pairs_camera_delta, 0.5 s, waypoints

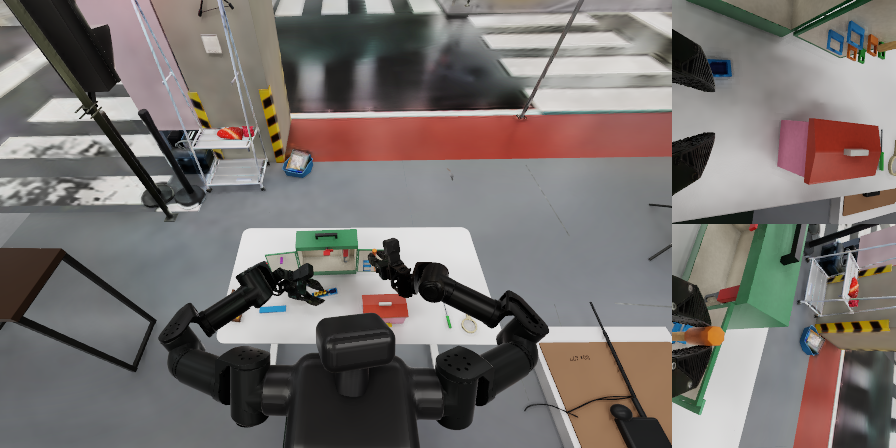R 153 119 1178, -26 -27 93, 94 -27 19, 17. L -56 293 1221, 67 39 63, 13 78 -62, 40. Camera 1263, -2 -62 -79

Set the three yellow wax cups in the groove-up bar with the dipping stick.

R: position x=+26 y=-10 z=+0 rotation rx=-0.3 ry=+0.7 rz=+1.2 grip=-17 | L: position x=+41 y=-6 z=-40 rotation rx=+0.3 ry=+2.6 rz=+2.3 grip=+1
